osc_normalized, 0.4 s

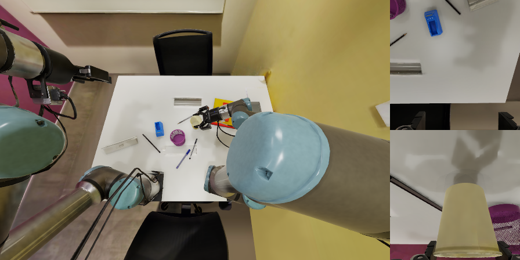R 377 -13 95, -6 86 -51, -100 -7 0, 73. L 374 320 439, 50 -1 -86, 2 100 0, 88. Camera 71 -14 764, 35 0 -94, 0 -100 0

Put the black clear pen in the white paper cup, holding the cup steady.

[-0.002, 0.001, -0.029, 0.000, 0.000, 0.000, -0.66, 0.000, 0.000, 0.000, 0.000, 0.000, 0.000, -0.08]
